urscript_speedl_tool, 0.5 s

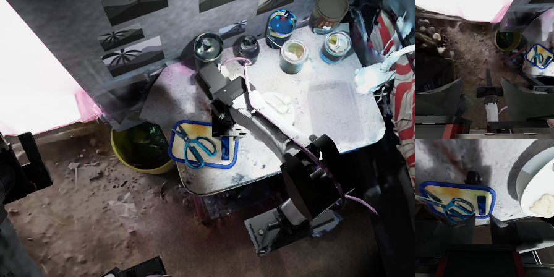R 51 992 248, 1 100 8, 100 -1 -2, 32. L -352 741 102, -18 87 45, 93 1 36, 87. Camera 1051, 0 97 23, 100 0 0

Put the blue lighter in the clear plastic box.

speedl(in_tool([-0.001, -0.004, 0.032, 0.00, 0.00, 0.00]), a=5) # right
rq_move(161) # right
speedl(in_tool([0.000, 0.000, 0.000, 0.00, 0.00, 0.00]), a=5) # left
rq_move(0) # left
